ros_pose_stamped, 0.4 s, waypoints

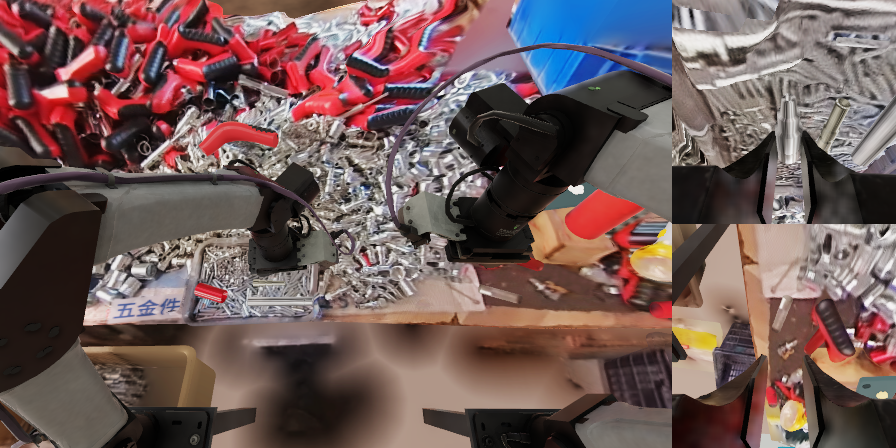R 241 -215 186, -3 5 -100, 100 1 -3, 28. L 279 149 30, -1 1 -100, -100 -9 1, 18. Camera 57 3 598, 49 1 -87, 0 -100 -1
right_pose: {position: {x: 0.2409, y: -0.2152, z: 0.1859}, orientation: {x: -0.702, y: -0.711, z: -0.010, w: 0.029}}
right_gripper: {position: 0.0283}
left_pose: {position: {x: 0.2787, y: 0.1487, z: 0.0304}, orientation: {x: -0.739, y: 0.674, z: 0.006, w: 0.002}}
left_gripper: {position: 0.0180}

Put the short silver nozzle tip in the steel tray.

right_pose: {position: {x: 0.2407, y: -0.2153, z: 0.1857}, orientation: {x: -0.702, y: -0.711, z: -0.010, w: 0.029}}
left_pose: {position: {x: 0.2817, y: 0.1504, z: 0.0306}, orientation: {x: -0.736, y: 0.677, z: 0.005, w: 0.004}}
left_gripper: {position: 0.0297}
